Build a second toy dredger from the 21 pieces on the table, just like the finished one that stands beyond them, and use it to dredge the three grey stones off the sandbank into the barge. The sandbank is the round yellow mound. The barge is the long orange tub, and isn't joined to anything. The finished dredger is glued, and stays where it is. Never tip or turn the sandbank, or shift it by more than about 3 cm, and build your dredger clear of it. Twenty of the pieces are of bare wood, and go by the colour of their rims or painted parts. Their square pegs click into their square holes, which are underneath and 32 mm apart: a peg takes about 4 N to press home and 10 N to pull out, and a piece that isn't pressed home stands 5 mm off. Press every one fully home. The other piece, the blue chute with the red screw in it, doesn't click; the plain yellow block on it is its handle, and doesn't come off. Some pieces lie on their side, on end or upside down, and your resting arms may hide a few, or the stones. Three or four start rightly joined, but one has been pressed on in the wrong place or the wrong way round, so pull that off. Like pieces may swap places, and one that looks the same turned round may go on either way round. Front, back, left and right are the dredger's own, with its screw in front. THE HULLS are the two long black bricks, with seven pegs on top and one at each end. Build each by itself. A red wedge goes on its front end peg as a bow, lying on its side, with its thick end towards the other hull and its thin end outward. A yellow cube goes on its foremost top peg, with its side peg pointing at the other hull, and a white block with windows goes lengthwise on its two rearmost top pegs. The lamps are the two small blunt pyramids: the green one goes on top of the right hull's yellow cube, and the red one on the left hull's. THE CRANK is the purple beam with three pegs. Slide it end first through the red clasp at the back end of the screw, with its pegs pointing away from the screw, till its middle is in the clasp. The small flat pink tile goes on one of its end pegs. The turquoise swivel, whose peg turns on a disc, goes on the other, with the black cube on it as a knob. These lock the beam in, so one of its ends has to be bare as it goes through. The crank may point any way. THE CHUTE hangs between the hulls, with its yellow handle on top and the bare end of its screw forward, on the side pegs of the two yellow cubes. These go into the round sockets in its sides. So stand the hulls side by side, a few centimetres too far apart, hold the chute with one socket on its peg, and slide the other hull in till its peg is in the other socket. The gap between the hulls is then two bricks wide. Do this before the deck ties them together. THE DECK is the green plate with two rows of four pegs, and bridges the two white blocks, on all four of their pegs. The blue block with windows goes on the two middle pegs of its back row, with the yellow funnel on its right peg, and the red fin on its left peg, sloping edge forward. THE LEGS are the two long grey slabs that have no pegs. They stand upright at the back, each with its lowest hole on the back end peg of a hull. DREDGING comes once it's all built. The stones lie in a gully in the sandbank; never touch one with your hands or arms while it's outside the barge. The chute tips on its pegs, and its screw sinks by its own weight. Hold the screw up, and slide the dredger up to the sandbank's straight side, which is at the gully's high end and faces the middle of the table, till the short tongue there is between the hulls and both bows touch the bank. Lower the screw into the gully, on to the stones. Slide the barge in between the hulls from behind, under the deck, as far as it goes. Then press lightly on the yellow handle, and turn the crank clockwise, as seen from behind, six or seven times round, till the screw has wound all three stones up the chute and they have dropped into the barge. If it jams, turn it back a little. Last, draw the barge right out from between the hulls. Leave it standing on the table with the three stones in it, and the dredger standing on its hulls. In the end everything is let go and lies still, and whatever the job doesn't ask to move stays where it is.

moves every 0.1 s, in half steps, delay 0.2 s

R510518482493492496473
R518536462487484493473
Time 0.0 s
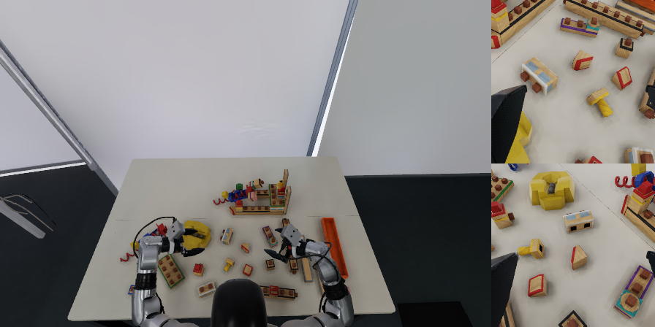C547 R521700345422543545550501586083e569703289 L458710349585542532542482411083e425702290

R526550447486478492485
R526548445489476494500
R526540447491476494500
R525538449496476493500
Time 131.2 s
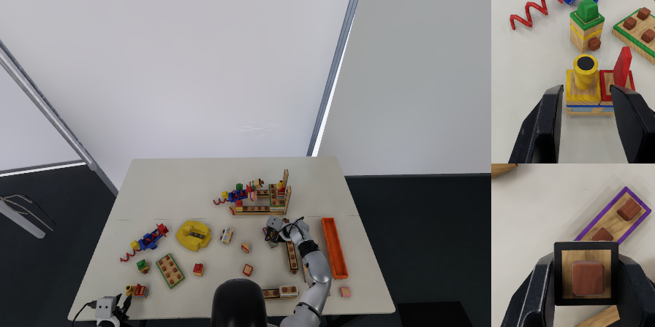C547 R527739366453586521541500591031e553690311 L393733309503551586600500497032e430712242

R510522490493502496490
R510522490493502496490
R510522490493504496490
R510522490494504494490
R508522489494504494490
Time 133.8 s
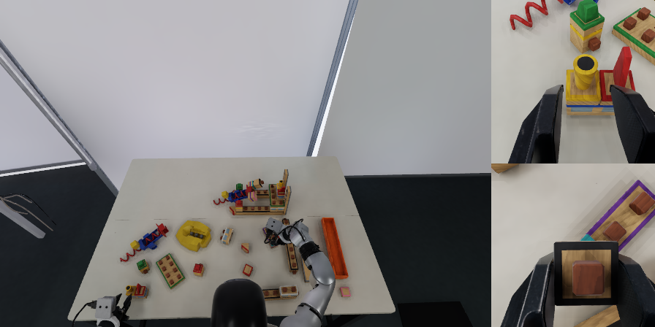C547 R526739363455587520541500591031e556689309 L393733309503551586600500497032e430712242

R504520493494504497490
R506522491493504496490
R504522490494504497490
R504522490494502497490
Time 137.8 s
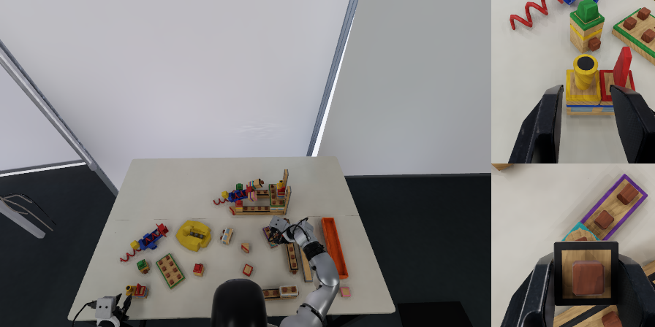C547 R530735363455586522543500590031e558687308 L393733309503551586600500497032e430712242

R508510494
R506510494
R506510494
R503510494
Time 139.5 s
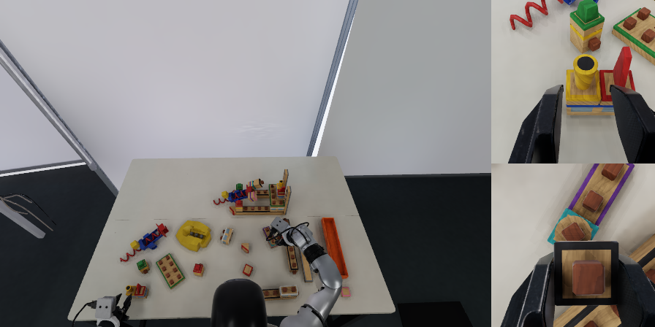C547 R533738363464588531564499577031e560688307 L393733309503551586600500497032e430712242

R487492502499546504490
R489494503500542506490
R489492503500540506490
R489490503501538504490
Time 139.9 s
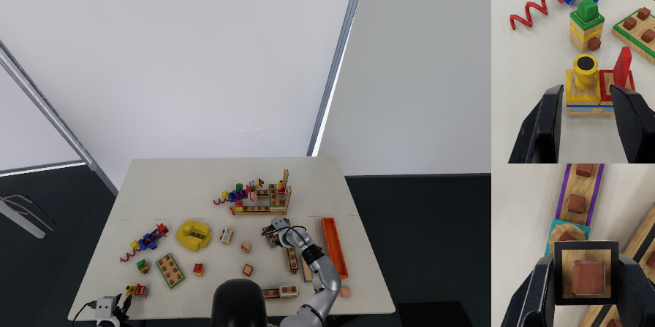C547 R532738363475588540583498555031e559690307 L393733309503551586600500497032e430712242

R489492503500536503490
R492492503501536504490
R493492504500536506490
R490490504500538506490
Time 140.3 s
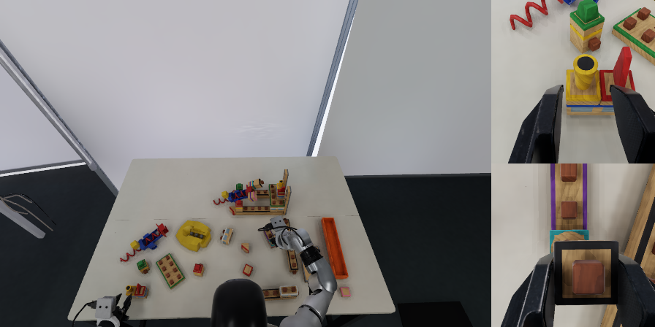C547 R532738363486588545594497534031e557695307 L393733309503551586600500497032e430712242

R489490506501540504490e472540503
R492492503501538504490e470542502
R496490504501536504490
R501490507503528503490
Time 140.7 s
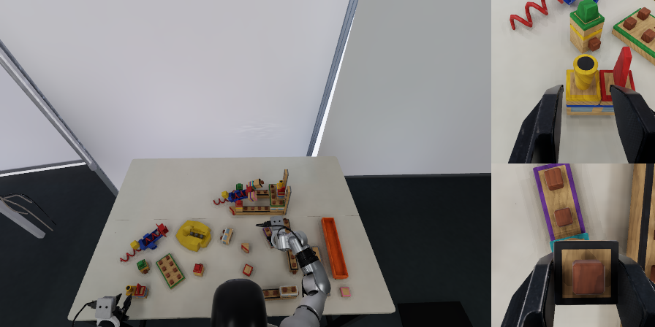C547 R530739364497588547599497512031e554700307 L393733309503551586600500497032e430712242

R496498504501518504490
R496500501501508501490
R493498501e487514499
R492498500e489512500
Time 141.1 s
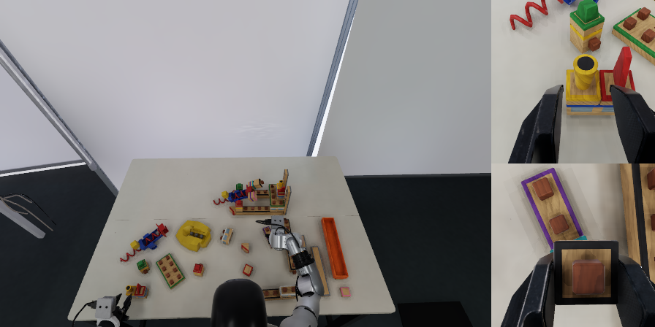C547 R531738364504588548600498496031e550704307 L393733309503551586600500497032e430712242

R496498499
R503494500
R497494500
R494496500
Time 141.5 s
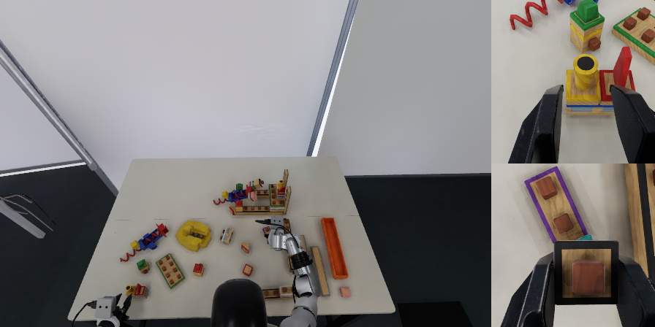C547 R530739364504588548600499495031e549706307 L393733309503551586600500497032e430712242

R496498501
R497498500
hold
hold
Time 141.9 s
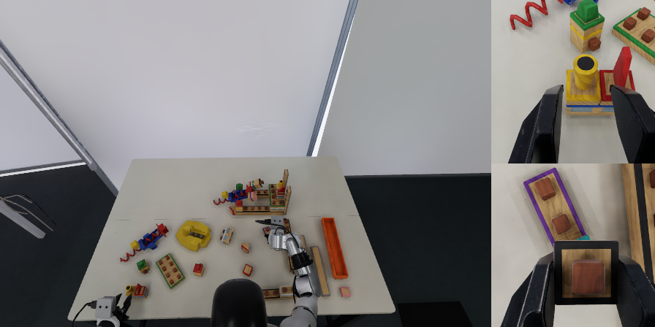C547 R530738364504588548600498495031e549706307 L393733309503551586600500497032e430712242

hold
hold
R497502500499502501490
R497504500
R497504500
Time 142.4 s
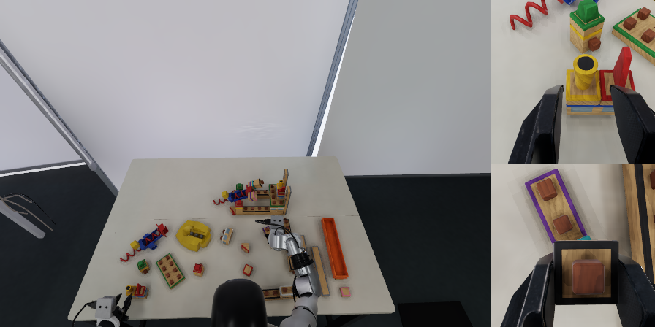C547 R530738364504587548600498496031e549706307 L393733309503551586600500497032e430712242

Re493508499
Re493508499
R506502500
R508502500
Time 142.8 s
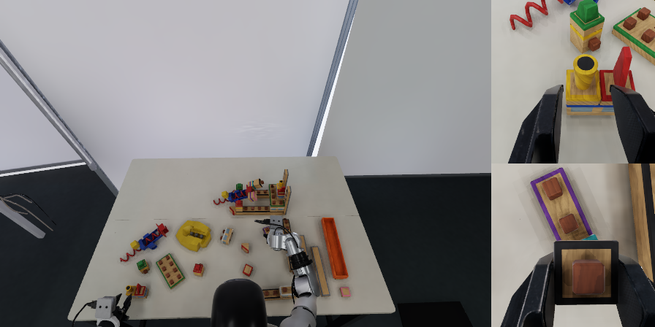C547 R529738364502588548600500495031e548706307 L393733309503551586600500497032e430712242

R503504497
hold
hold
hold
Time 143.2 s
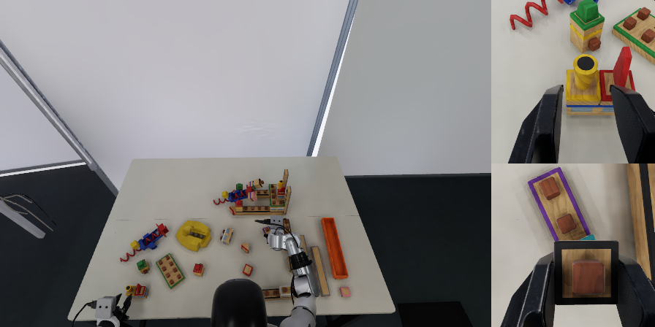C547 R529739364503588548600499495031e548707307 L393733309503551586600500497032e430712242

hold
R499500501
R500502503
hold
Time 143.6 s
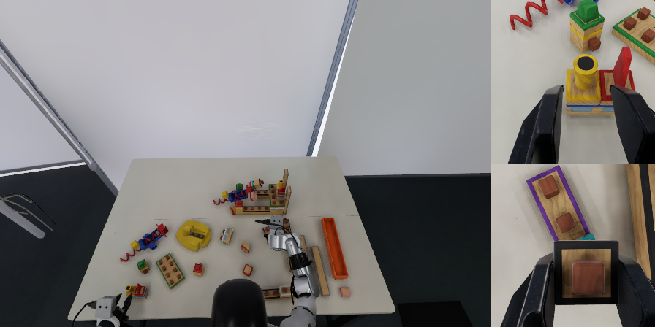C547 R530739364503588548600499495031e548707307 L393733309503551586600500497032e430712242

R501504501
R500506500e487512499
R500506500e486514497
R504508499
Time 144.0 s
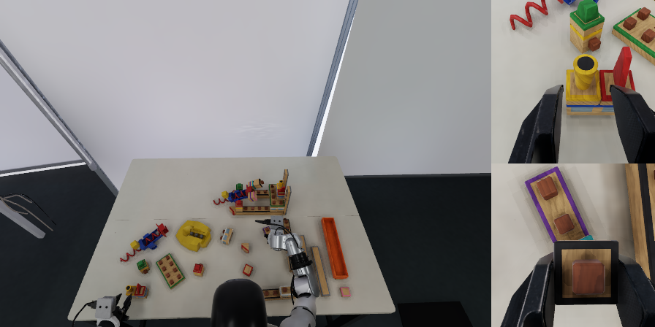C547 R530739364503588548600499495031e548707307 L393733309503551586600500497032e430712242

R508512497
R506514494497502497490
R503516491
R503516491
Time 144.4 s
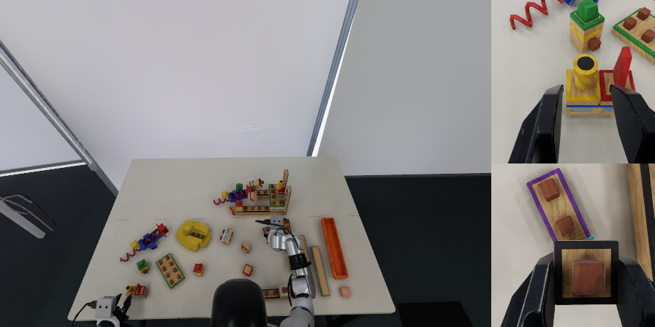C547 R530739365503587549600500495031e546708307 L393733309503551586600500497032e430712242

R501516490
R501516490
R501516490494500500490
R501516490494500500490
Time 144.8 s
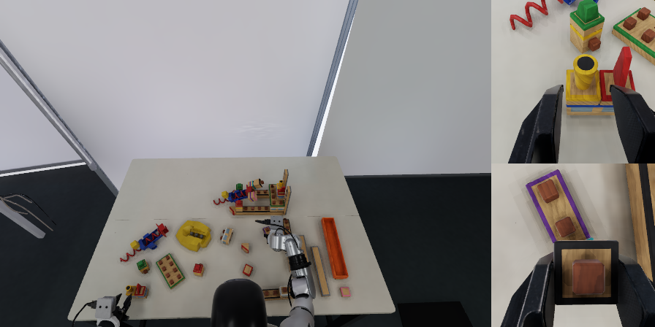C547 R530739365504587549600499494031e546709307 L393733309503551586600500497032e430712242

R501516490494498500490
R503514491493498499490
R503514491494500497490
R503516491494500497490
R503514491
R503514491
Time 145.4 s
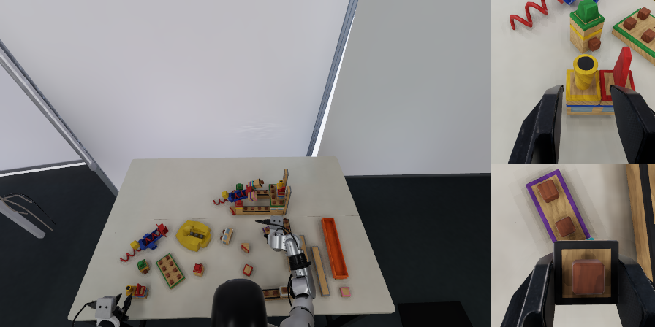C547 R530739365503587549600500494031e546709307 L393733309503551586600500497032e430712242

R503514491
R503514491
R503512491
R503510491
R504512490
R506512489
R506512489
R504512490
R504512490
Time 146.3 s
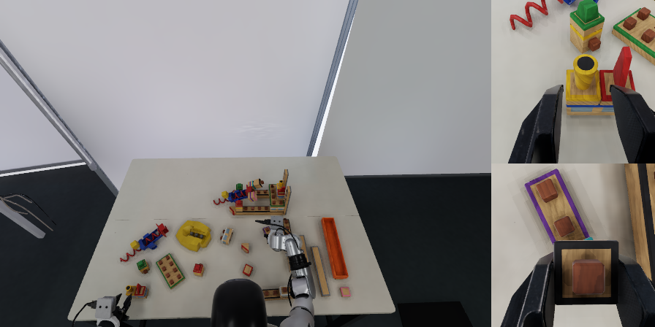C547 R530739365504587549600499494031e546709307 L393733309503551586600500497032e430712242

R506512489
R506510489
R504510490
hold
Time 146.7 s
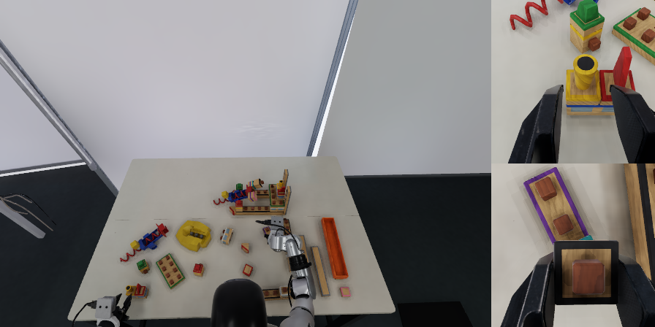C547 R530740364504588548600499494031e546709306 L393733309503551586600500497032e430712242

hold
hold
hold
R501516493496500499490
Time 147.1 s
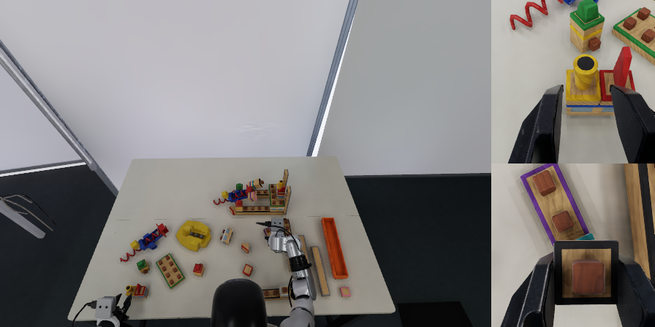C547 R531741363505588547600498494031e547710306 L393733309503551586600500497032e430712242

R506534483491498497490
R507542479486498492490
R507544476482498487490
R508544474482500496490
R508546474484502504490
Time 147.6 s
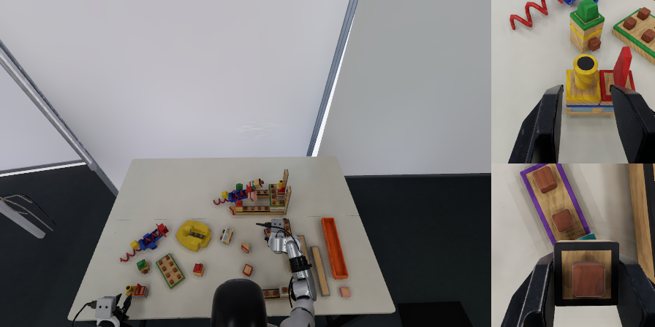C547 R531742362504589546600498495031e547710306 L393733309503551586600500497032e430712242

R507544473490500501490
R505540474497500494490
R504522487499500493490
R503504497496500496490
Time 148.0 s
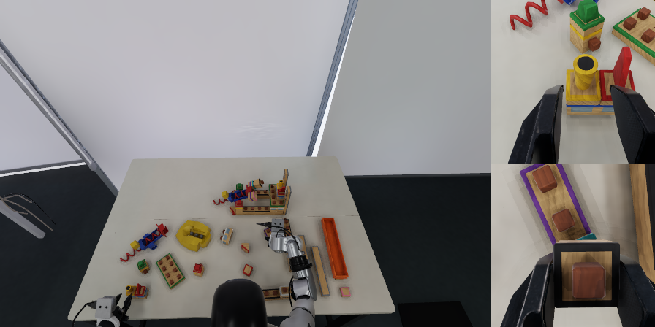C547 R531742362503589546600500494031e547710306 L393733309503551586600500497032e430712242

R501498501496500499490
R500492506500502500490
R501492504
R501494504
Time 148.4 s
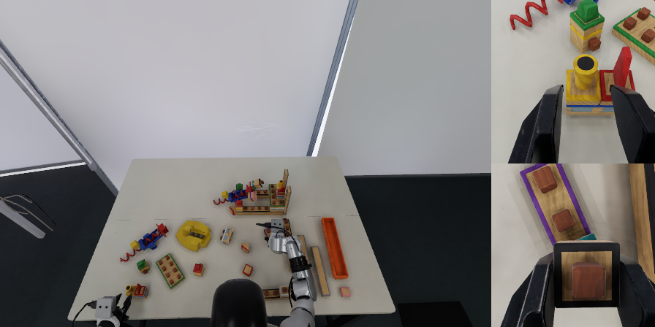C547 R531742362504588547600498495031e547710305 L393733309503551586600500497032e430712242

R500494503
R499494504
R499494504
R499496504
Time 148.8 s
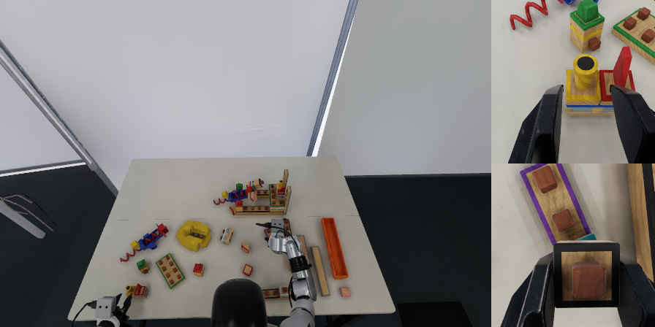C547 R531742362505589546600498494031e547710306 L393733309503551586600500497032e430712242

R499496504
R499496504
R500496503
R500496503
R500496503
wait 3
R499500501500488500490
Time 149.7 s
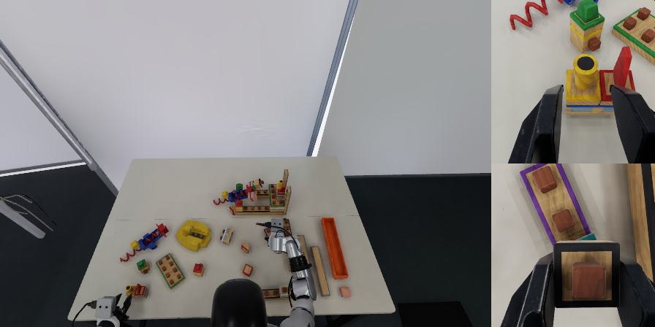C547 R531742363505588546600498494031e547710306 L393733309503551586600500497032e430712242

R499500501500478500490
R500502497500468497490
R497506494499464499490
R497506494499462499490
R497504497500464497490
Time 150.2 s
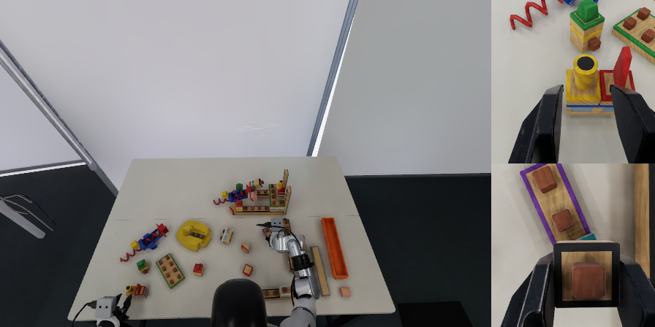C547 R530741363499588547600499504031e548708306 L393733309503551586600500497032e430712242

R499506496500470497490
R499506496500474497490
R499504499499478499490e518472501
R500502500499480499490e517472503
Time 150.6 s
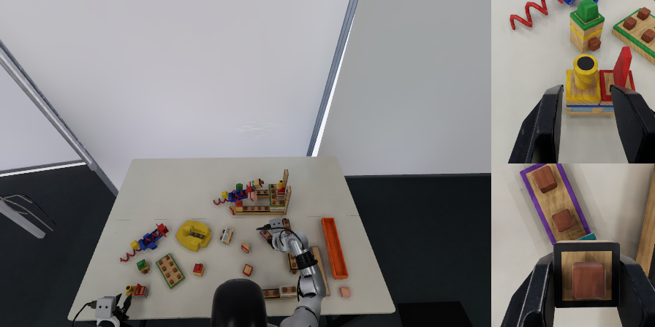C547 R530742363489588546597499525031e552704306 L393733309503551586600500497032e430712242

R500506497499488499518
R499510496497496500518
R503504500500500500512
R504504499
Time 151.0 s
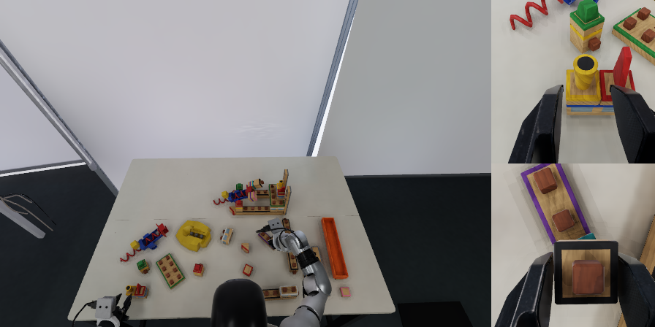C547 R529742363484588544593499537041e555700307 L393733309503551586600500497032e430712242

R504504499
R507504499
R504502499
R506486491
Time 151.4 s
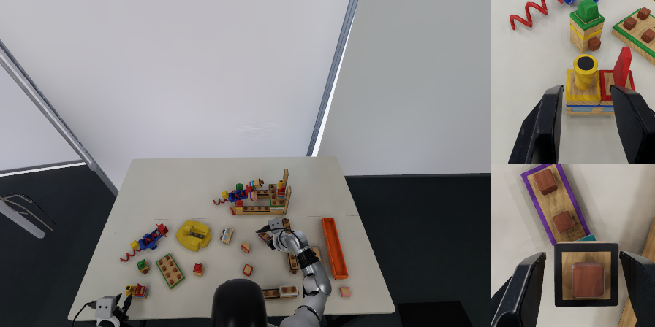C547 R529742363484588544593499537048e555700307 L393733309503551586600500497032e430712242

R507470482
R504458476
R500454475
R497470483e516484496
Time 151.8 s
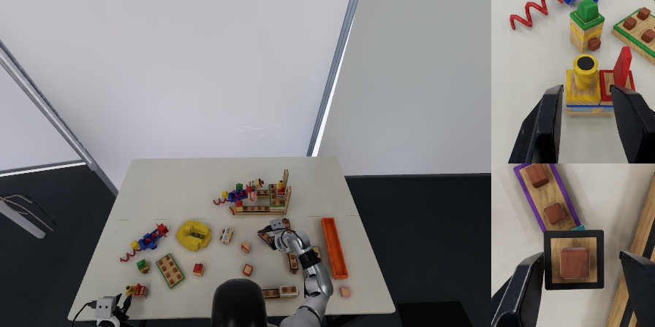C547 R531740361486588544593497536048e556699306 L393733309503551586600500497032e430712242

R496486490e511486497
R494496497
R491498497
R493496499
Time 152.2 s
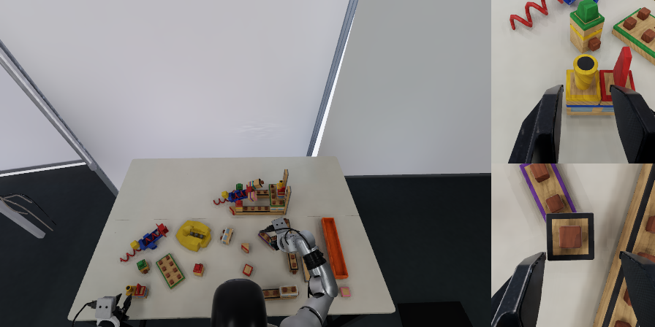C547 R532735359486588544593497536048e559697305 L393733309503551586600500497032e430712242

R494496500
R497498500
hold
hold
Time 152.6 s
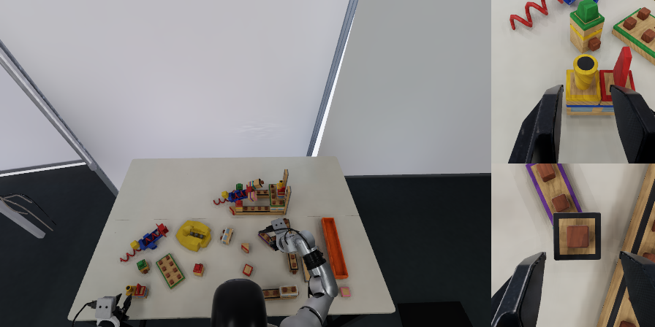C547 R532735359484588544593498536048e558697305 L393733309503551586600500497032e430712242

hold
R493510507501500501500
R487520516503498503500
R492526520
R499528518
R499524516
R500520514
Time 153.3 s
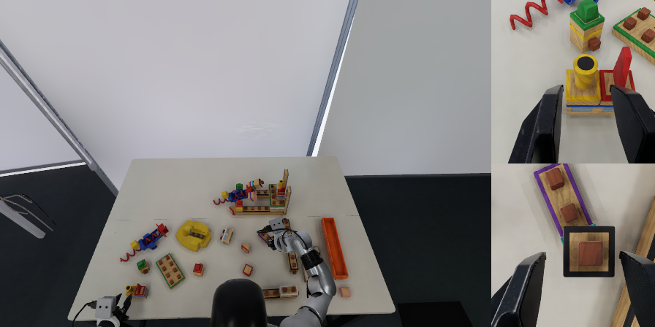C547 R529738361482588545593500538048e557698306 L393733309503551586600500497032e430712242

R501512510501502499471
R503506506501502499471
R501502504501500499484
R501502501501500499489
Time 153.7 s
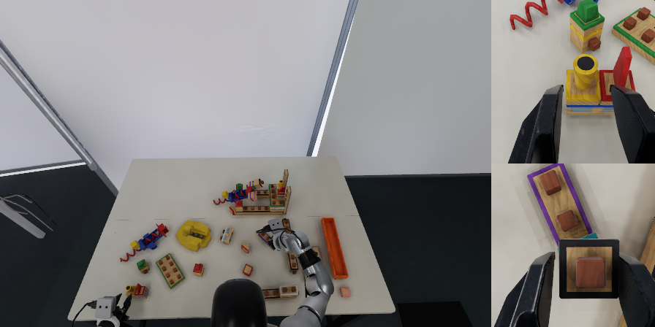C547 R529741363482588545593500537033e556699306 L393733309503551586600500497032e430712242

R501502501501500499489
R501502501500500500489
R503510494496500499490
R506518489493500496490
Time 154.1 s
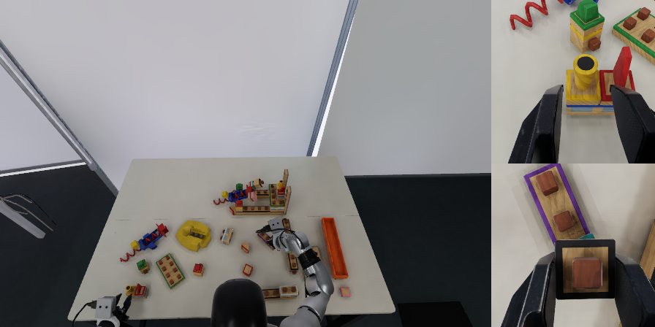C547 R529741363482587545593500537031e556699306 L393733309503551586600500497032e430712242

R507524487493500496490
R507528482490500496490
R507528482490486496490
R507526482490474496490
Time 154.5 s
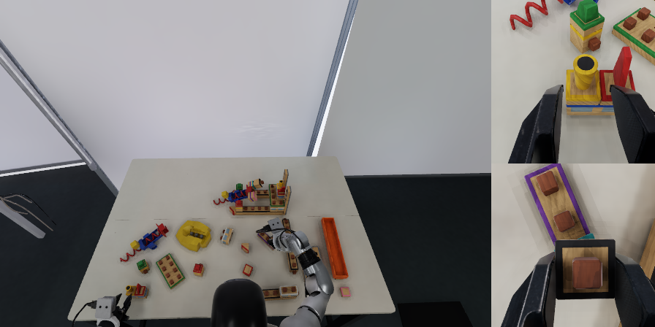C547 R529741363482587545593500537031e556698306 L393733309503551586600500497032e430712242

R507528482490462496490
R504528482491456494490
R505528480491454494490
R507526482491452494490
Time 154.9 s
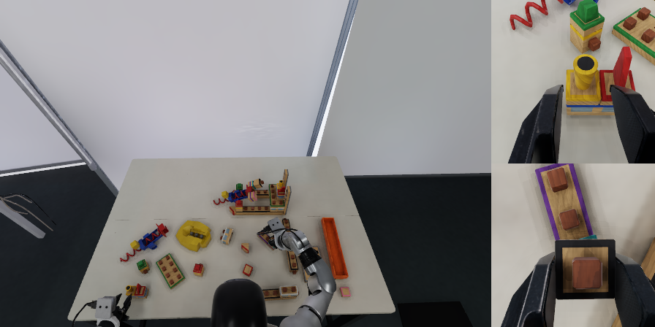C547 R528741363474587541586501552031e557696307 L393733309503551586600500497032e430712242

R504518487494468497490
R503510494497484497490
R501504499499498499490
R501500501500504500490
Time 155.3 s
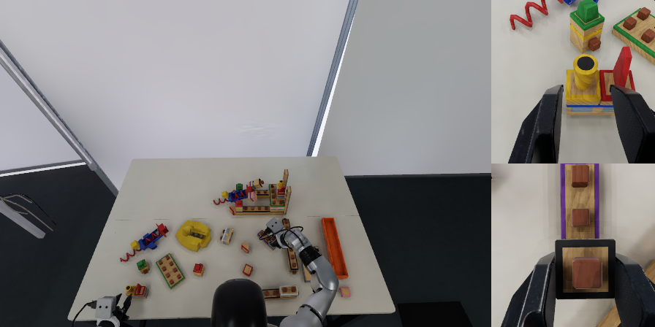C547 R528741363466587535571500571031e558692307 L393733309503551586600500497032e430712242

R501500501500504500518
R500500500499502501518
R500500500499502501512
hold
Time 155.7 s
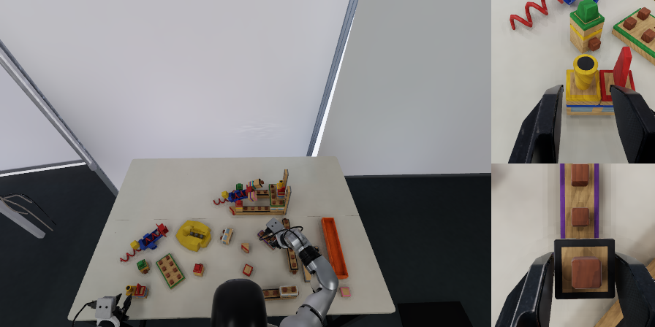C547 R528741363467588535570499571041e558692307 L393733309503551586600500497032e430712242

hold
hold
hold
R507484493
R513468487
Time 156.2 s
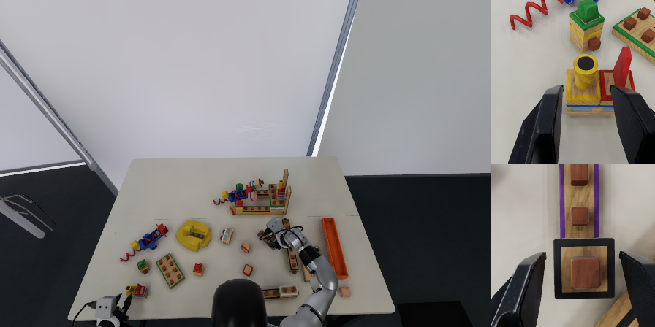C547 R528741363467588535571499571047e558692307 L393733309503551586600500497032e430712242

R513458482
R513456482
R506470489
R500484494
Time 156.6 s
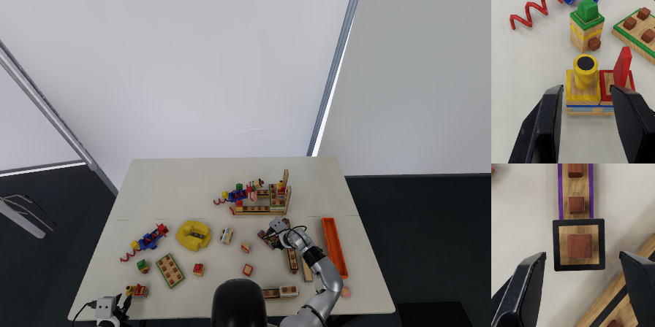C547 R531736361467588534572500570047e560690306 L393733309503551586600500497032e430712242

R496494499
R499494501
R500494503
R500494503
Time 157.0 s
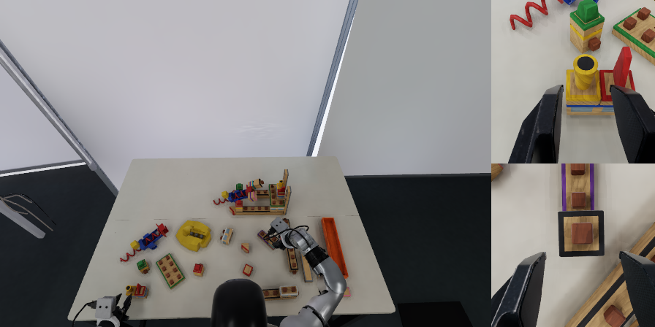C547 R531734360467588534571500570047e562688305 L393733309503551586600500497032e430712242

hold
hold
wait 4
L518478507497506503534
L537458517494512503534
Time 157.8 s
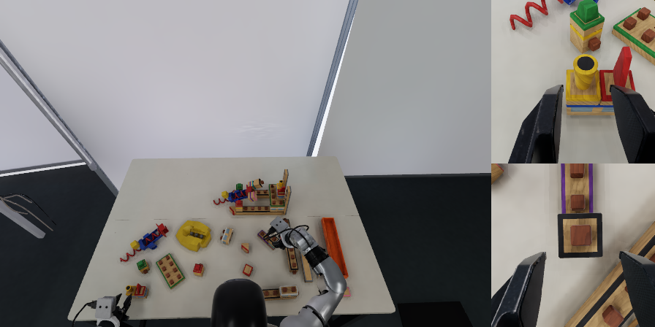C547 R531733360466588535571500570047e562688305 L393733309503551586600500497032e430712242

L557452531496514501521
L564460541496514499500
L568468542496514499500
L545480528496508499500
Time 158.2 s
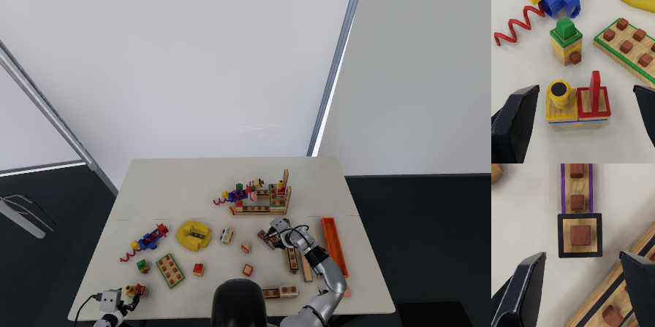C547 R531733360466588535571499570047e562688305 L398728311507553585600501491066e429711242

L550492529496508496500
L557498539496508496500
L570498549496512496500
L553502532496510496500
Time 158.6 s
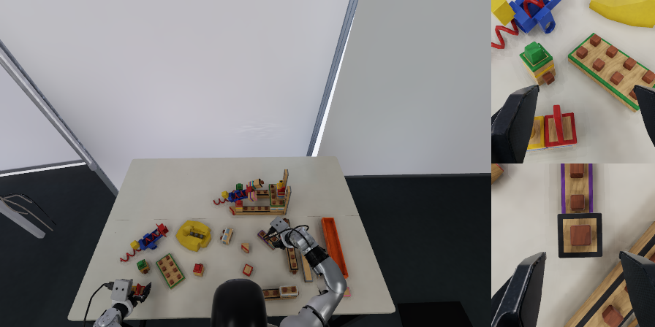C547 R531733360466588535571499570047e562688305 L407724317512555583599500486066e427710244

L553508532494508497500
L558510538494508497500
L571508548496512496500
L553510532494508497500
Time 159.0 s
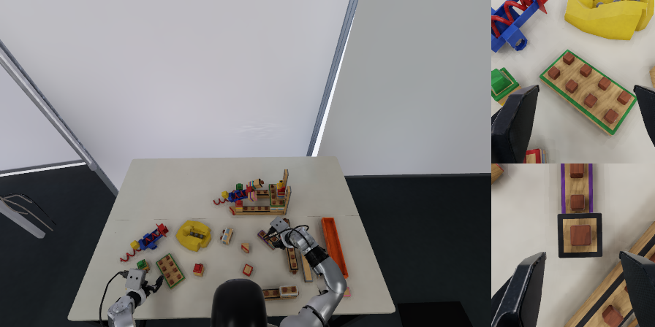C547 R531733360466588535571499570047e562688305 L418723325518556581598498479066e426712250

L554514531494508497500
L560516536494508497500
L571516545496510496500
L555518529496506496500
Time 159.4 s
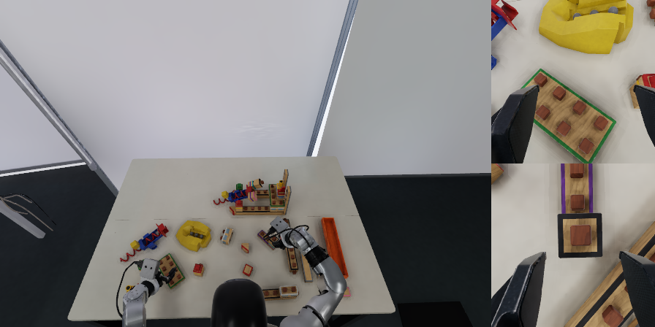C547 R531733360466588535571499570047e562688305 L428724333523556579597496474066e425715258

L557522528494506497500
L562524533497506497500e516514538
L572522543499508499500e520514545
L558520529497506497500
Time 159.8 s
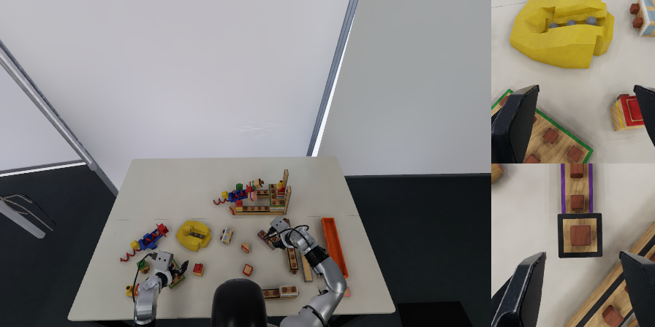C547 R531733360466588535571499570047e562688305 L436726338526557578596494472066e427718266

L560520531
L565528531500504500500
L574530539
L553522532
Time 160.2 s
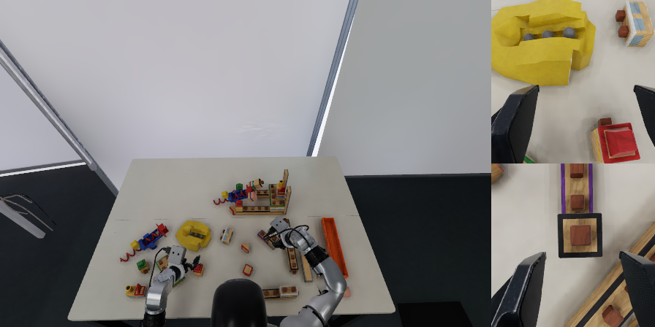C547 R531733360466588535571499570047e562688305 L446729344528557577595493470066e431720272

L555522532504502504500
L561528532507500504500e528512517
L572530538509500503500e536514518
L555518529506502503500
